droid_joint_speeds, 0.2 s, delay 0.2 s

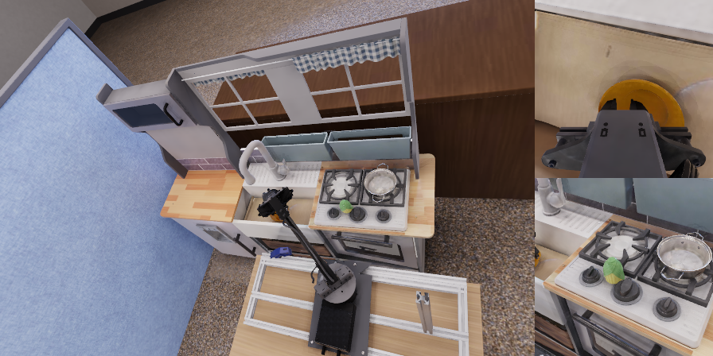R joints 45 47 1 28 27 12, 271 334 -83, 3 34 -94, 20 -92 -33, 15. Camera -202 -259 966, 45 49 -75, 27 -87 -41

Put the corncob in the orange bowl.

[-0.14, -0.63, 0.33, -0.11, 0.30, 0.01, 0.73]
